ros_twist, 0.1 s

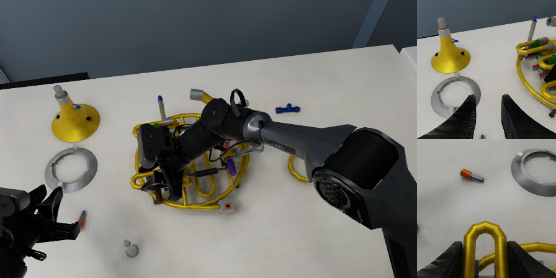R 339 109 97, -4 71 -70, 100 4 -2, 38. L 282 265 196, 87 -27 -42, -30 -95 -1, 22. Camera -5 37 736, 54 -9 -83, -17 -99 0

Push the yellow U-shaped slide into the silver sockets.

right_twist: {linear: {x: -0.002, y: -0.002, z: -0.003}, angular: {x: 0.00, y: 0.00, z: 0.00}}
right_gripper: {position: 0.000}
left_twist: {linear: {x: 0.000, y: 0.000, z: 0.000}, angular: {x: 0.00, y: 0.00, z: 0.00}}
left_gripper: {position: 0.023}
